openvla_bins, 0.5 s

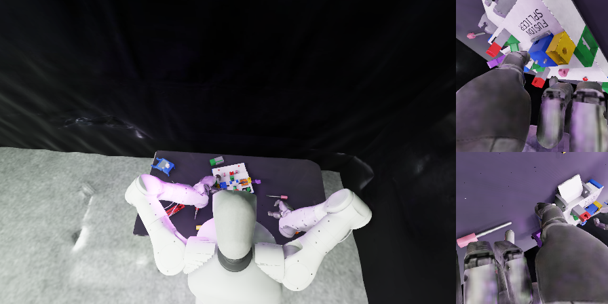R 264 338 1241, -42 34 84, -69 49 -54, 51, tips -45 -64 202, -41 -124 201, -18 -75 99, 1 -78 91, 19 -87 80. L -49 202 1314, 47 36 81, -24 -83 51, 49, tips -48 68 199, -47 126 200, -17 75 101, 3 76 93, 21 82 84. Camera 1324, 2 -53 -85

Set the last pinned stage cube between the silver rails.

146 141 126 128 136 127 148 128 128 128 128 128 128 128 128 128 128 128 128 128 128 128 128 128 128 128 128 128 139 128 128 128 128 128 128 128 128 128 128 128 128 128 128 128
